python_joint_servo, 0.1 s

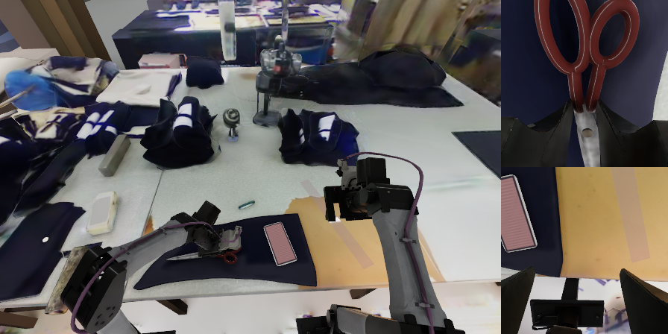R joints -11 76 89 -73 -5 -9, 271 -352 258, 50 0 -87, -2 -100 0, 86. L joints -36 102 69 -43 19 55, 266 79 50, -2 -39 -92, -100 6 -1, 24. Camera -48 -41 853, 68 -5 -73, -8 -100 -1
right.servo_j([-0.189, 1.332, 1.546, -1.268, -0.089, -0.149])
right.gripper.move(0.086)
left.servo_j([-0.636, 1.786, 1.202, -0.752, 0.331, 0.960])
left.gripper.move(0.024)

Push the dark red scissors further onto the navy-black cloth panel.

right.gripper.move(0.087)
left.servo_j([-0.647, 1.803, 1.164, -0.688, 0.338, 0.931])
left.gripper.move(0.000)
